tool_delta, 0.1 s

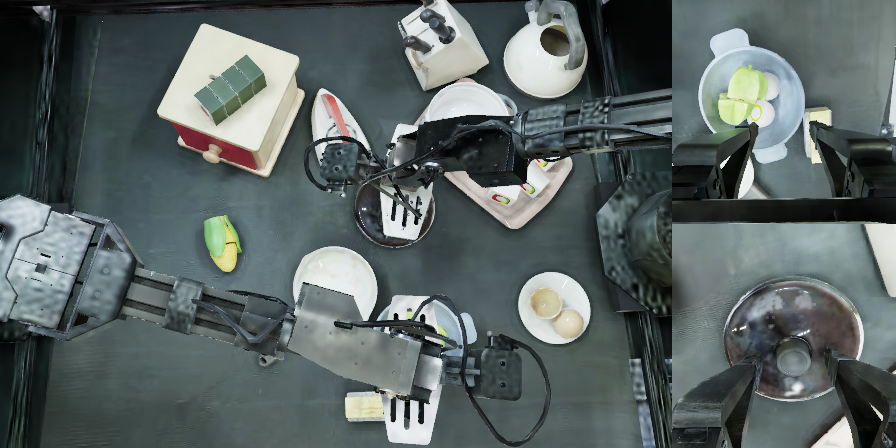R 89 792 234, -11 99 2, 15 0 99, 48. L 90 723 4, 19 98 -2, -5 -1 -100, 48. Camera 819, 1 97 25, 100 -1 0

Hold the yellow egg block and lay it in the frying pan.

R500500500500500500501 L465549513503494493497
